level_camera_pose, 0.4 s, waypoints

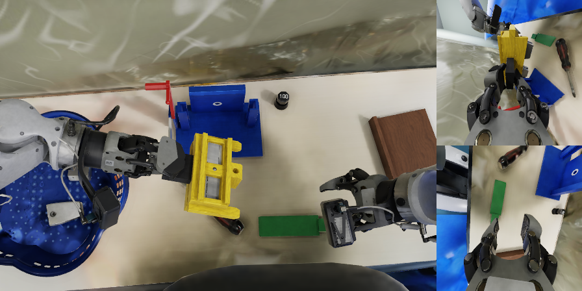R 202 782 121, -58 81 8, -21 -24 95, 49. L -66 680 164, 97 22 -13, -25 93 -26, 15. Camera 908, 0 96 28, 100 0 0
R551696280442581508479476595049 L483670291597522487475593474015

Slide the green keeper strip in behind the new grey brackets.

R560713273436577499499500600050 L483670291597522487475593474000
